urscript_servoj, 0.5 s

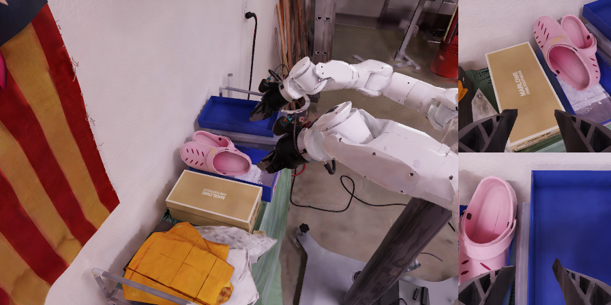R joints -1 -59 18 -80 132 46 -69, 628 -106 207, 67 4 -74, 7 -100 1, 41. L joints -77 -46 65 -98 -137 47 3, 511 216 325, 62 -25 -74, -38 -93 0, 40. Camera 421 763 889, 24 -68 -70, -94 -33 0
servoj([-0.0192, -1.0299, 0.3091, -1.3956, 2.3087, 0.7977, -1.2130]) # right
rq_move(138) # right
servoj([-1.3458, -0.8025, 1.1348, -1.7122, -2.3848, 0.8123, 0.0509]) # left
rq_move(138) # left

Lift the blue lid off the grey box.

servoj([-0.0264, -1.1710, 0.2133, -1.1141, 2.1234, 0.8034, -0.9773]) # right
rq_move(139) # right
rq_move(139) # left
